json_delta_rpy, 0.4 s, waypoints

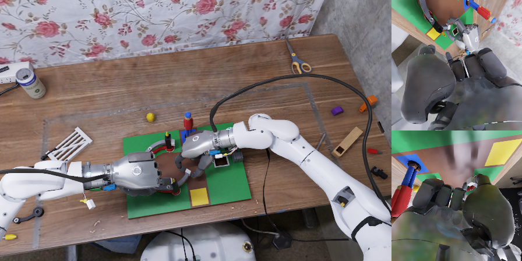R 449 2 76, -24 16 -96, -66 -75 4, 28, tips -68 -145 225, -64 -183 227, -24 -140 128, -9 -151 127, 10 -155 115. L 378 93 207, 19 -26 -95, 29 -91 30, 32, tips -68 152 208, -67 193 209, -31 151 116, -11 156 108, 6 158 101. Camera 112 38 1037, 45 -8 -89, -17 -98 0

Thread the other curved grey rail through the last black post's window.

{"right": {"position": {"x": -0.2, "y": 0.1, "z": -0.5}, "rotation": {"roll": 0.2, "pitch": 0.2, "yaw": 0.3}, "grip": 0.00, "thumb": {"thumb_x": 3.6, "thumb_y": -6.4, "thumb_z": -1.8}, "index": {"index_x": 2.3, "index_y": 6.5, "index_z": -1.9}}, "left": {"position": {"x": 0.1, "y": 0.1, "z": -0.1}, "rotation": {"roll": 0.1, "pitch": -0.7, "yaw": 0.0}, "grip": 0.34, "thumb": {"thumb_x": 0.4, "thumb_y": 1.0, "thumb_z": -0.3}, "ring": {"ring_x": 0.0, "ring_y": 0.0, "ring_z": -0.1}, "little": {"little_x": 0.0, "little_y": 0.0, "little_z": -0.1}}}
